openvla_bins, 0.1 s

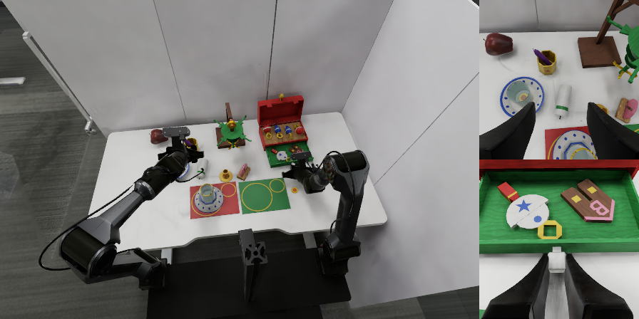R 235 31 1115, -13 -27 95, 98 -16 9, 16. L -186 -27 890, 2 -19 98, 100 -5 -3, 50. Camera 975, -1 -55 -84

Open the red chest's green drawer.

128 128 128 128 128 128 0 128 128 128 128 128 128 131
